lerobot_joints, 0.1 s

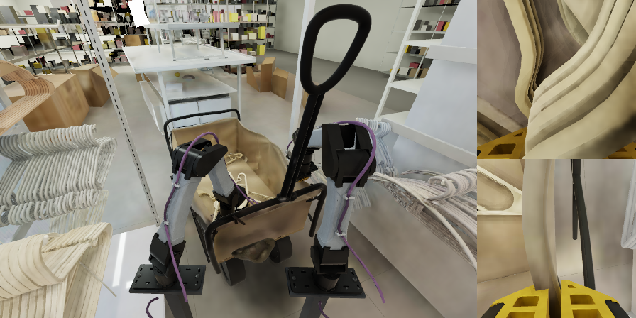R joints 2 101 72 -44 6 -16, 381 -234 411, 29 -10 -95, 27 -95 18, 3. L joints -34 122 49 -15 -4 -17, 249 77 214, 6 5 -100, -29 -95 -6, 32. Camera -321 3 975, 84 3 -55, 3 -100 -1
{"right_j1.pos": 2.1, "right_j2.pos": 100.9, "right_j3.pos": 71.7, "right_j4.pos": -44.0, "right_j5.pos": 6.4, "right_j6.pos": -15.8, "right_grip.pos": 4, "left_j1.pos": -33.9, "left_j2.pos": 122.3, "left_j3.pos": 48.6, "left_j4.pos": -15.0, "left_j5.pos": -4.4, "left_j6.pos": -16.7, "left_grip.pos": 35}

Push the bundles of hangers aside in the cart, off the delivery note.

{"right_j1.pos": 2.1, "right_j2.pos": 100.7, "right_j3.pos": 69.8, "right_j4.pos": -43.1, "right_j5.pos": 5.4, "right_j6.pos": -15.3, "right_grip.pos": 0, "left_j1.pos": -28.3, "left_j2.pos": 124.6, "left_j3.pos": 53.1, "left_j4.pos": -15.4, "left_j5.pos": -5.3, "left_j6.pos": -15.2, "left_grip.pos": 34}
